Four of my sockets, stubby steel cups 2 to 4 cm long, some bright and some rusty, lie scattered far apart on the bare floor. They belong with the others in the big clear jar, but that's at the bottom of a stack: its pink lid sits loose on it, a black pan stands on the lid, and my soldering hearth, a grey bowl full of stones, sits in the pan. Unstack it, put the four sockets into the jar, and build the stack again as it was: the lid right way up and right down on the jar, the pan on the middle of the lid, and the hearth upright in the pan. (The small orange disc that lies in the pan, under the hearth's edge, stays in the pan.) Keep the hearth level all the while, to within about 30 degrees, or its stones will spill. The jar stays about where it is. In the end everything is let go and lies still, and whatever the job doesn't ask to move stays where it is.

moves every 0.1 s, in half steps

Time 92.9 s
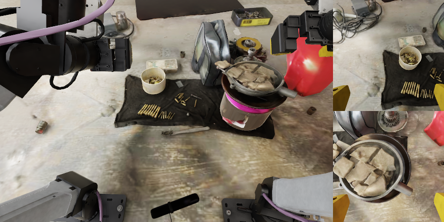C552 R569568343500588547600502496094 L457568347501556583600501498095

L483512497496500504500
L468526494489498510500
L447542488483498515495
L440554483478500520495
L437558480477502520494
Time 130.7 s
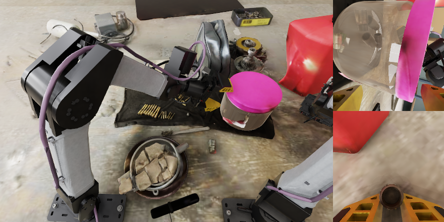C552 R625638355543574552577501436019 L540614350592539501538408508065

L519470529515496490500
L518470527515496490500
L518470527515496490500
L518470527515496490500
L518470527515496490500
L518470527515496490500
L516472523515498490500
L512478516512498492500
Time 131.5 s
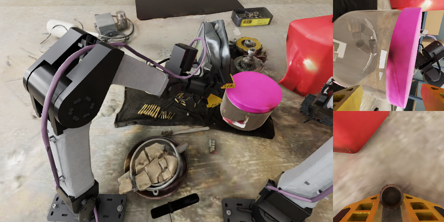C552 R625638355543574552577501436019 L542611352593536504536407504065

L508488507506500495500
L504494504
L504496504
L504496503
L504494503
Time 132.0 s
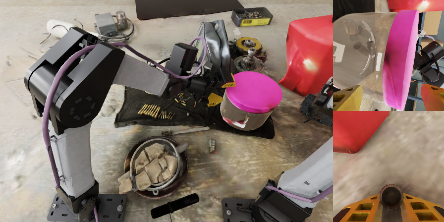C552 R625638355543574552577501436019 L542611353594535505535406503065

L504494503
L504494503
L504494503
L504494503
L504494503
L503494501
L501496502
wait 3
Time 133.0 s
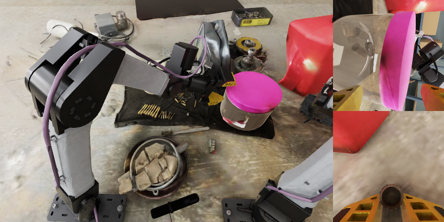C552 R625638355543574552577501436019 L543610353594534505534406502065

L504500500500500500485
L506500499500500500485
L506500499500500500460
L504500498500500500460
L503500501500500500464
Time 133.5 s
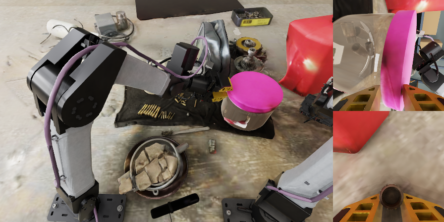C552 R625638355543574552577501436019 L543610353594534505534406503024

L503498501502500499477
L503498501502500499477
L503498501502500499477
L503490501
L503482501502500495490
L503466501501500493490
L503450501501500493490
L502424499503500492490
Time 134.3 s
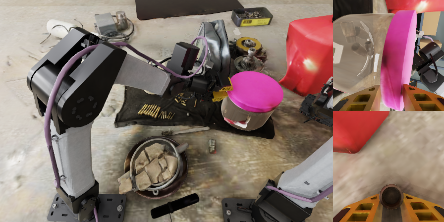C552 R625638355543574552577501436019 L544610353594534505534406504024

L502400499503500492490
L499386498505500493490
L499378498507500492490
L496406496507500492490
L491446491
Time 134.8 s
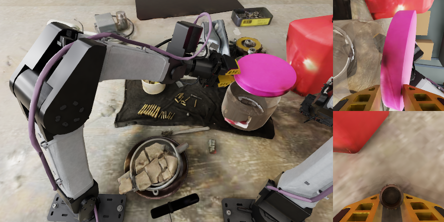C552 R625638355543574552577501436019 L545594355595530506530405501024

L490488489
L490502489
L491506491
L491512491
L491514491
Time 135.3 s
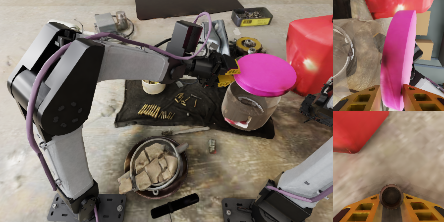C552 R625638355543574552577501436019 L545595354595531506531405502024

L491512491
L494508492
L494506492
L494506492
L494506492
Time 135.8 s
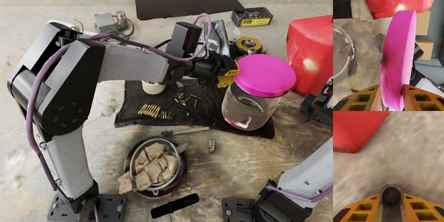C552 R625638355543574552577501436019 L545595354595530506530405501024

L494508492
L494508492
L495504494
L496500496
L496500496
L496500496
L496500496
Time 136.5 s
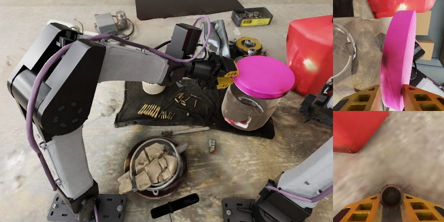C552 R625638355543574552577501436019 L544596354595531506531405502024

L496500496
L496498496
L496494497
L497492499
L499490498
L499490498
R489478487 L476490501502496499490
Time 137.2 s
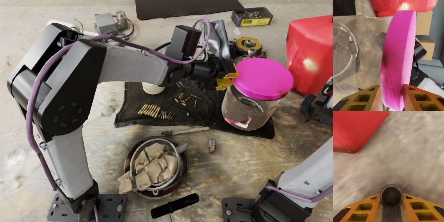C552 R625638355543574552577501436019 L544598353595532505531405503024

R479456475 L454490502502490499490
R462434468 L438488501502486499490
R449422465499502503490 L434474510505482497490
R438430466495502509490 L436464516507482496490
R428446471488502517490 L441468516507482496490
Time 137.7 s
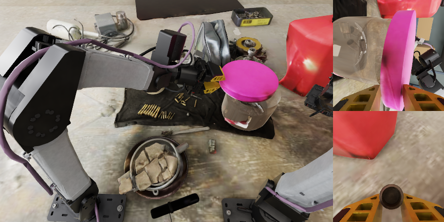C552 R619623353543571556578502437019 L534598352594533512532406507024

R424454477486504520490 L440476514505482497490
R429446486486508520490 L439482512505482497490
R446458486489508514490 L454484511504486498490
R447458484488510512490 L448482512505484497490
R443458479487512513490 L439480512505482497490
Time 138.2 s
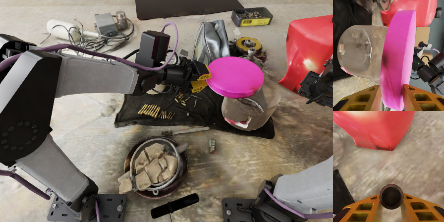C552 R609614354537577553578505438019 L525598353593532519531405509024

R446456482488510512490 L438482510504482500490
R444446485490510512490 L431480514506480499490
R442448482489512510490 L424482513504478500490
R429452483486512512490 L411492510503476501490
R424452482485512510490 L407490510503476501490
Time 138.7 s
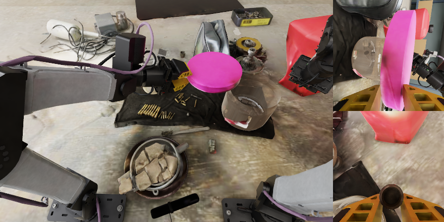C552 R597604357531581549578508437019 L511596355590531531529405511024

R422460478484514508490 L409490509503476501490
R421468476483516506490 L410494507501476502490
R421482476482518504490 L411498504499478503490
R424490477481518503490 L411500501499480503490
R428508480482518500490 L411500501498482501490
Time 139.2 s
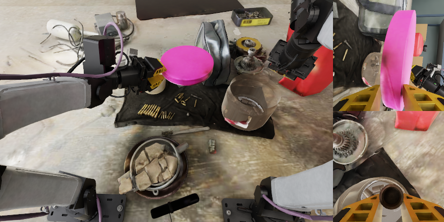C552 R577596359528585544577508436019 L490595358582531549526405516024

R430518481481518498490 L414500498498482501490
R449542483485518496490 L415500495498484501490
R467556487488518495490 L416500492500484500490
R494574487492516493490 L418500491501484502490
R507592488494514492490 L419502493498484501490
